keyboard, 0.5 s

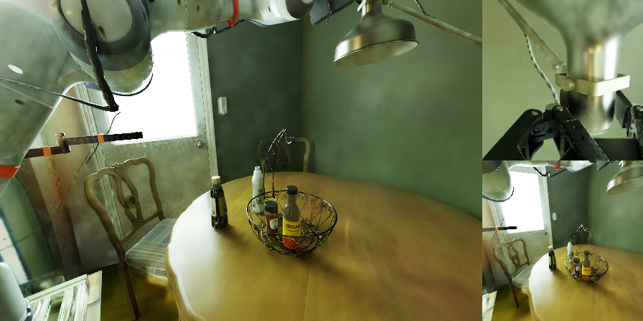R 376 -276 648, 86 15 49, -50 10 86, 48. Camera 469, -1 27 96, 100 5 0

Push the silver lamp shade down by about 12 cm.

> a1 f2 w1 x39
